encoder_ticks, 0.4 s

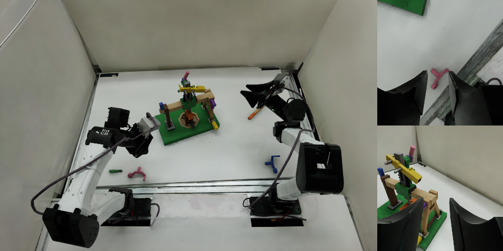R joints -5 83 38 68 -52 19, 382 -191 303, 62 74 25, 77 -64 0, 36. L joints -11 57 56 -61 23 35, 195 219 186, 35 -46 -82, -79 -62 1, 31. Camera -191 23 964, 53 2 -85, -1 -100 -3
1993,2994,2485,2825,1457,2268,36,1918,2701,2685,1350,2305,2450,31

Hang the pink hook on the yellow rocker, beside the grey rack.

1987,2977,2482,2808,1450,2266,36,1861,2863,2758,1213,2235,2573,30
